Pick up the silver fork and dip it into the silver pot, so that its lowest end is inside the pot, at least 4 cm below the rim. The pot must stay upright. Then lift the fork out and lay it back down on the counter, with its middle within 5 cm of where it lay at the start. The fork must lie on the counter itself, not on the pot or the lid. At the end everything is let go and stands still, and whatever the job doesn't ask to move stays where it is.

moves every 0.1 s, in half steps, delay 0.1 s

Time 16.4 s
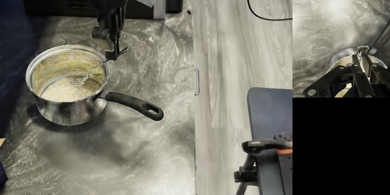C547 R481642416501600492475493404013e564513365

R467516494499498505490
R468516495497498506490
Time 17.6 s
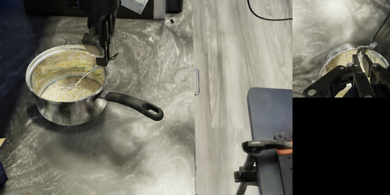C547 R476645416500600491475491404013e559516365

hold
hold
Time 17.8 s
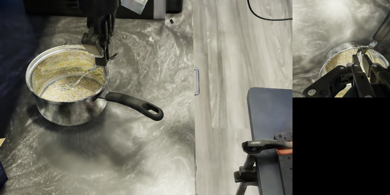C547 R476645416499600491475491403013e559516365

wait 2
R522474499497496506490
R545446498495492512490
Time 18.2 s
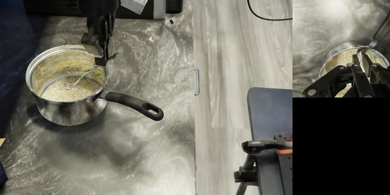C547 R476645416499600491476491403013e559515365

R576414496494490517490
R604390489493488520490
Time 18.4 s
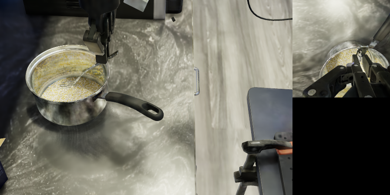C547 R477643417497600491478490403013e562514366

R618394481494488517490
R623410474496488514490
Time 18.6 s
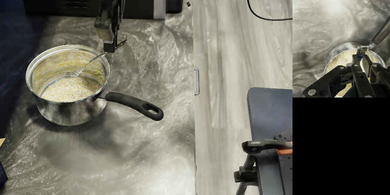C547 R482636418493599490480488403013e570510366

R613432468498488508490
R616456469501488502490
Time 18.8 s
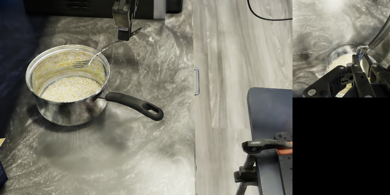C547 R489630418490599489483487402013e581506367

R618472472503488498490
R603482476503492498490
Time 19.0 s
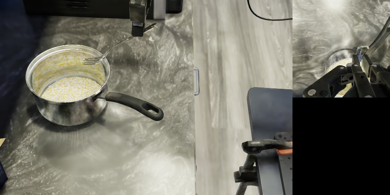C547 R496627416489599489487487402013e590505367

R599496476503494494490
R594508479504494491490
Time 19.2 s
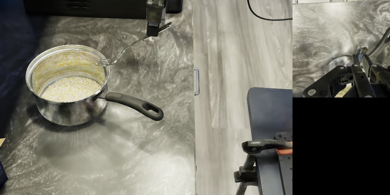C547 R501626416490599489489488401013e596504367

R581530481505492488490
R567548485504490484490
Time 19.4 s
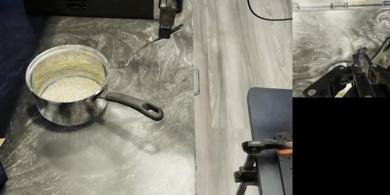C547 R508627415492599490491489401013e601504367

R543566482504488486490
R522582485504486491490
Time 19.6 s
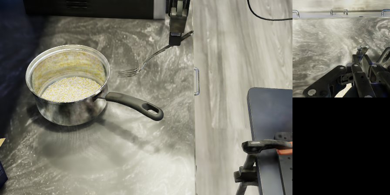C547 R512631413495599489493489401013e601504367

R508576491504486495490
R494580481502486503490
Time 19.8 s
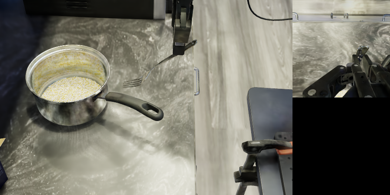C547 R513635412497599490495489401013e600504367

R481582471500484512490
R484564472498488513490
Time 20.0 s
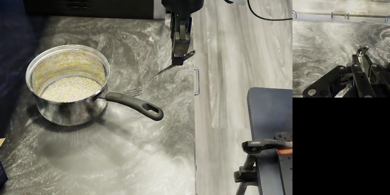C547 R512642410496599490500490400013e593504367

R484560468497486520490
R480556465497486527490
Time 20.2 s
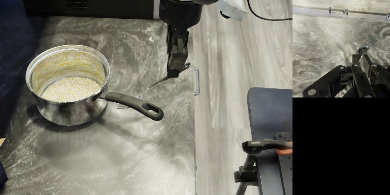C547 R510647408493599489503489401013e589505367

R481552467496484534490
R488548470497484536490
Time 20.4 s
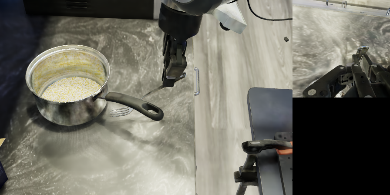C547 R508651405485598487507488401013e585505366

R493544479497484536490
R491540484497484536490
